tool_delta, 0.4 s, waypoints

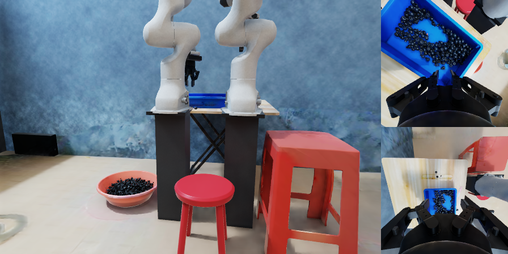R 284 -132 1440, -1 100 -3, -16 -3 -99, 85. L -5 59 1566, 2 98 -21, -88 -8 -46, 31. Camera 712, 0 21 98, 100 0 0

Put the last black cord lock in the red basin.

L636428542492492524499
